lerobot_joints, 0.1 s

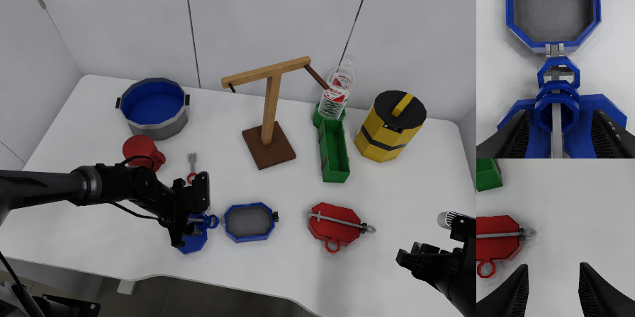R joints -11 44 -30 -3 43 3, 207 -338 205, 61 -9 -79, -15 -99 0, 36. L joints -33 99 -43 -35 26 73, 243 90 60, 9 -37 -93, -97 -26 1, 46. Camera 20 -46 716, 52 9 -85, 17 -98 0
{"right_j1.pos": -11.0, "right_j2.pos": 43.7, "right_j3.pos": -29.5, "right_j4.pos": -2.6, "right_j5.pos": 43.0, "right_j6.pos": 3.2, "right_grip.pos": 36, "left_j1.pos": -33.1, "left_j2.pos": 99.0, "left_j3.pos": -43.5, "left_j4.pos": -34.8, "left_j5.pos": 25.8, "left_j6.pos": 73.2, "left_grip.pos": 46}

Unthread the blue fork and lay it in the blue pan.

{"right_j1.pos": -11.0, "right_j2.pos": 43.7, "right_j3.pos": -29.5, "right_j4.pos": -2.6, "right_j5.pos": 43.0, "right_j6.pos": 3.2, "right_grip.pos": 36, "left_j1.pos": -33.1, "left_j2.pos": 99.3, "left_j3.pos": -43.9, "left_j4.pos": -34.9, "left_j5.pos": 25.8, "left_j6.pos": 73.4, "left_grip.pos": 46}
